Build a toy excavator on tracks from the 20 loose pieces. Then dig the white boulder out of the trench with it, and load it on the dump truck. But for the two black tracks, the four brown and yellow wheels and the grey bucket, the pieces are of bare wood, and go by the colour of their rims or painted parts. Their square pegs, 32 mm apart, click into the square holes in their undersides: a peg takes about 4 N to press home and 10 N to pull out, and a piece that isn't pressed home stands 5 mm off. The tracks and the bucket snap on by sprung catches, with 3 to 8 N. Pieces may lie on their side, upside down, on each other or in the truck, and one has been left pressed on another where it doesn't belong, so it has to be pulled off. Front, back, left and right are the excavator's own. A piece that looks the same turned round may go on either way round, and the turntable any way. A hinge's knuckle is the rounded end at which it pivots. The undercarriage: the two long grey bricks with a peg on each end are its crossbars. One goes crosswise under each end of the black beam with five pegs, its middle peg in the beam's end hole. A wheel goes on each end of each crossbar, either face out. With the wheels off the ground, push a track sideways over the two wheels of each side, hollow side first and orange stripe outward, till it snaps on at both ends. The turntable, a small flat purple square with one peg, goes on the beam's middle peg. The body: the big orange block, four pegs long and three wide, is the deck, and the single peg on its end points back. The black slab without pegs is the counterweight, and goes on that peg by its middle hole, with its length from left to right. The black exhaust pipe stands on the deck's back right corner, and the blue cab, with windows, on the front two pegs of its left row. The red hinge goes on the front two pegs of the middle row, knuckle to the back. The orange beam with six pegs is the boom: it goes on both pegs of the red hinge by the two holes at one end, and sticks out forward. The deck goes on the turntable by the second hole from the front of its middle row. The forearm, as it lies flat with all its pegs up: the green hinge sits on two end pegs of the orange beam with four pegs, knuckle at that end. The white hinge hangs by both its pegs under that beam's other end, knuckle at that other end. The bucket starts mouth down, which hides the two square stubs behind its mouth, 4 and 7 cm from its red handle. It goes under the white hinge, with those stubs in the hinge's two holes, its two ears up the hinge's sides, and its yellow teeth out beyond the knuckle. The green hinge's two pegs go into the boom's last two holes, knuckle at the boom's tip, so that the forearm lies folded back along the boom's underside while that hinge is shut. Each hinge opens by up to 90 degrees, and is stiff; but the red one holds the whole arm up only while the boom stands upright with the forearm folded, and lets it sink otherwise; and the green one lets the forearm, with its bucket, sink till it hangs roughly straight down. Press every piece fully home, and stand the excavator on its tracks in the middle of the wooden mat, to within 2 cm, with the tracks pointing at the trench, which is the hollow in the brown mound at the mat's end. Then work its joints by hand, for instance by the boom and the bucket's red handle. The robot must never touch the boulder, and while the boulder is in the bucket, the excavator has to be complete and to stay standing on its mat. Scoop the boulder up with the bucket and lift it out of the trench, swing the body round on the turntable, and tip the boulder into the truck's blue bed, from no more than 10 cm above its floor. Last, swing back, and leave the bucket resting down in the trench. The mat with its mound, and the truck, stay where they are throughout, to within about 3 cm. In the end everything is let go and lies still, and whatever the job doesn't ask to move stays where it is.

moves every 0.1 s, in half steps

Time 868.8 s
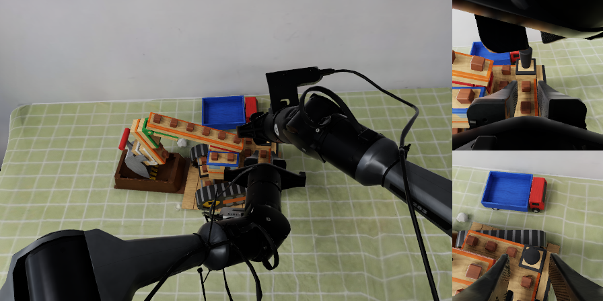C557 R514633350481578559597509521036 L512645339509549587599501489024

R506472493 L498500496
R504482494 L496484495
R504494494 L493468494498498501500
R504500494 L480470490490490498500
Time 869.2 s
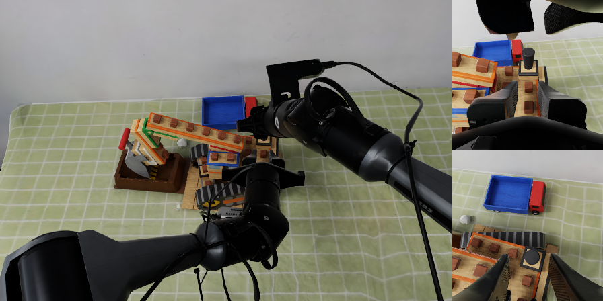C557 R514630350481578559597509521036 L511643339508550586600502490024

R504502494 L469476486485482496500
R504502494 L461486478477476493500
R504502494 L458492471470474492500
R502502495 L460498461464476490477
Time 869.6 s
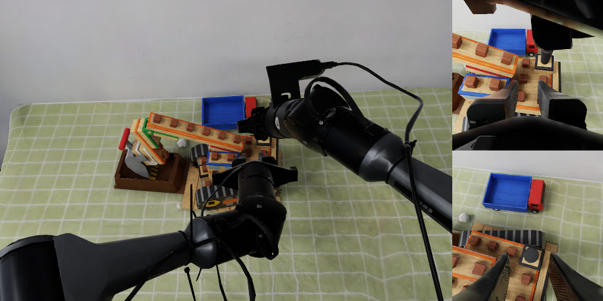C557 R514630349481579558598508521036 L505641334499561579600498503016

L462502456463478491477
L464516451462480489491
L465528448460482490500
L462546456465484492500
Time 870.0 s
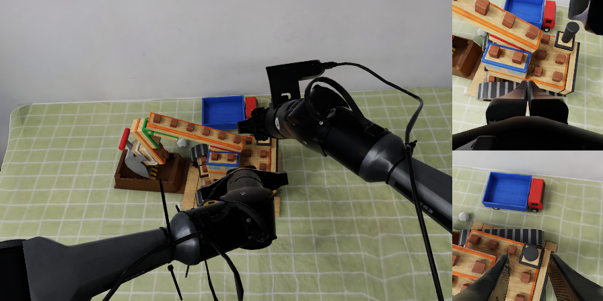C557 R514630349481579558598508521036 L500643326494577564599495515000

L455562461471486496500
L455564470478486499500
L459566477484488499500
L461566483488490497500
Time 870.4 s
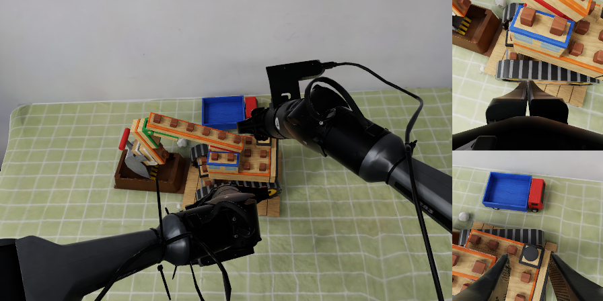C557 R514630349481579558598508521036 L491654321487584553597500523000

L460566486489490496500
L476544491494492496500
L484540494496494495500
L486540498496496497500
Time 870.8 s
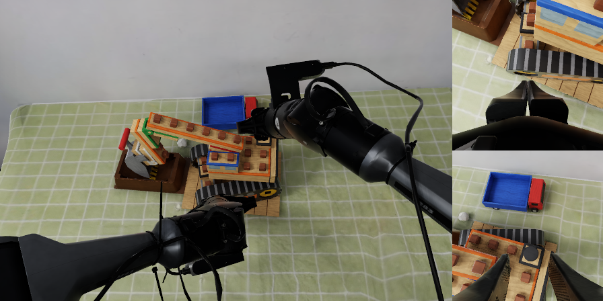C557 R514630349481579558598508521036 L486661318486586549596500527000

L487544500496496497500
L487540501
L492534502
L495530504
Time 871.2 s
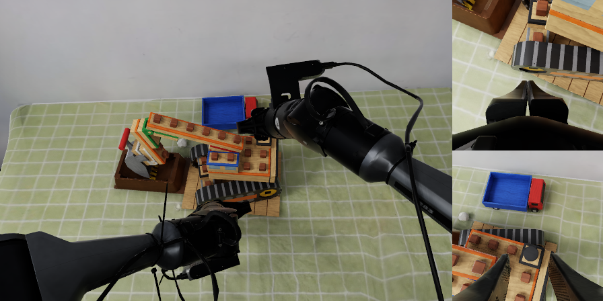C557 R514630349481579558598508521036 L483666318486587548596500529000

L499528507
L500528509
L502528508
L501528506
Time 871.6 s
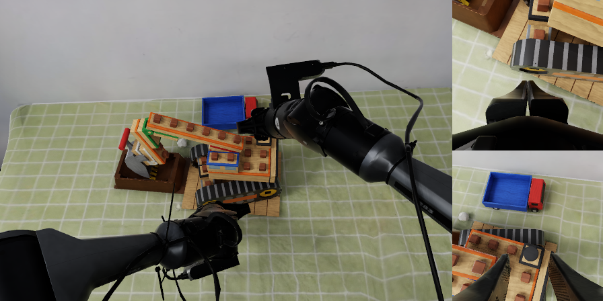C557 R514630349481579558598508521036 L483669318486586548596500529000

L501524506
L500518504
L500514504
L499512503
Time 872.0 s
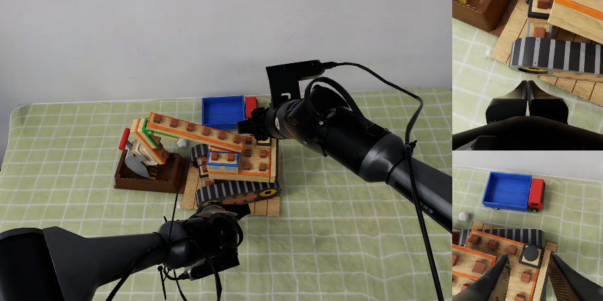C557 R514630349481579558598508521036 L483670319486586548596499529000

L499510503
L499510503
L502510504
L501508502
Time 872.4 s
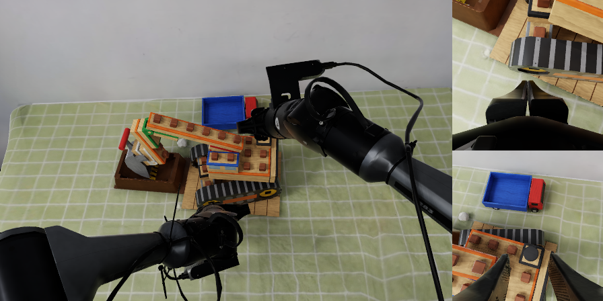C557 R514630349481579558598508521036 L483671319486587548596499529000

L501506502
hold
hold
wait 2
L497500508498498501500
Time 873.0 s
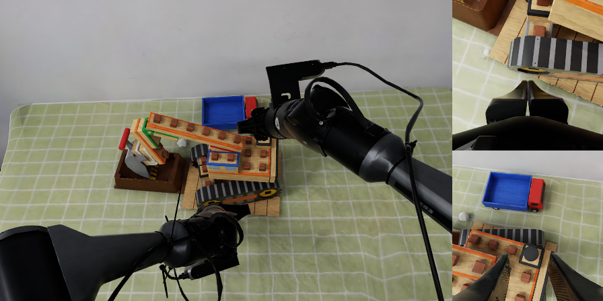C557 R514630349481579558598508521036 L483672319486587548596500529000

L494500516
L492498521498504501500
L493496523497508499500
L494496520499514498500
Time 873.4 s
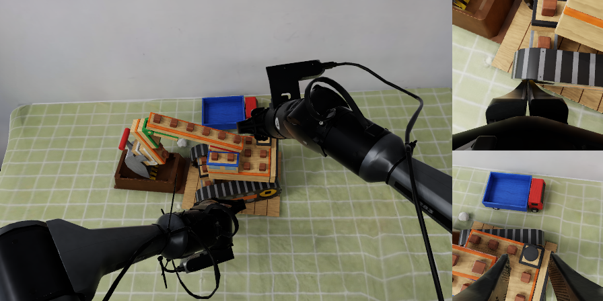C557 R514630349481579558598508521036 L481672323486587547596501527000

L494496520499516498500
L491496518499518498500
L491492519502520499500
L492490517502514499500
